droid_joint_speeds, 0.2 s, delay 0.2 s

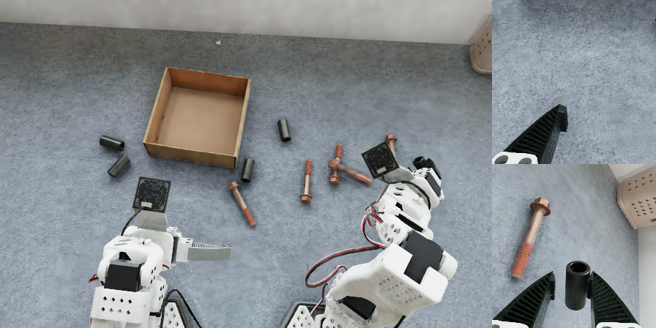R joints 33 7 55 -33 -24, 226 -277 53, 71 -50 -49, 11 -62 78, 17. L joints 2 -105 91 74 -89, 120 98 35, 50 -4 -86, -11 -99 -1, 114. Camera -6 -1 562, 41 -1 -91, 3 -100 2

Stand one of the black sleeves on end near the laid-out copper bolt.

[0.20, 0.77, 0.08, -1.40, -1.70, 1.00, 0.00, 0.00, 0.00, 0.00, 0.00, 0.00]
